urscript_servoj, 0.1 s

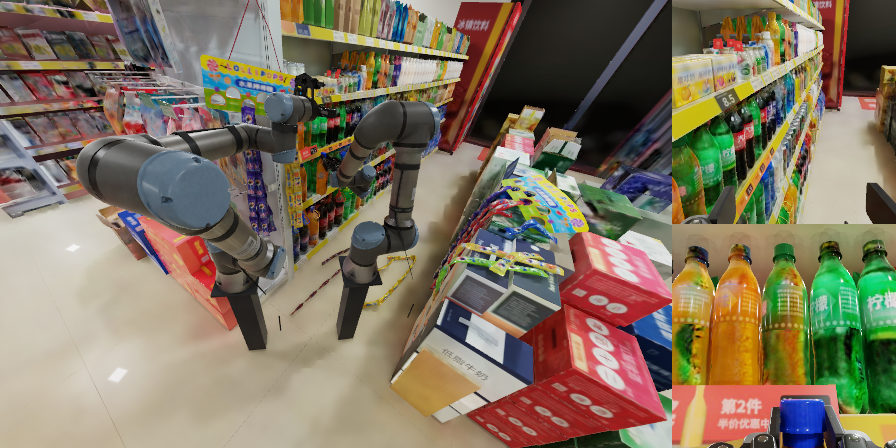R joints -80 -105 -129 -99 237 -164, 573 -138 869, 64 67 38, 72 -69 -1, 32. L joints -116 -63 -124 -3 85 1, 365 -98 1139, 84 -50 -19, -51 -86 0, 88. Camera -576 3 1346, 75 -17 -63, -14 -99 9
servoj([-1.3993, -1.8349, -2.2575, -1.7242, 4.1297, -2.8677]) # right
rq_move(162) # right
servoj([-2.0181, -1.1074, -2.1692, -0.0577, 1.4850, 0.0142]) # left
rq_move(0) # left

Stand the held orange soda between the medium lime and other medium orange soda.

servoj([-1.3949, -1.9109, -2.2509, -1.6578, 4.1359, -2.8716]) # right
rq_move(254) # right
